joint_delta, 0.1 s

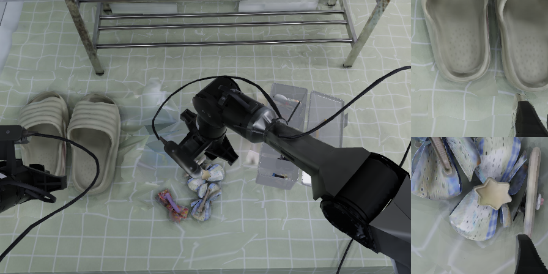R joints 44 130 -110 2 68 -91, 338 47 50, 9 9 -99, 69 71 13, 24. L joints 21 56 -39 -16 48 24, 237 336 168, 50 0 -86, 2 -100 1, 20. Camera 9 49 761, 45 0 -89, -1 -100 0

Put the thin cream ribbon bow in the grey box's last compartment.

R501509502500495501501 L500500500500500500499
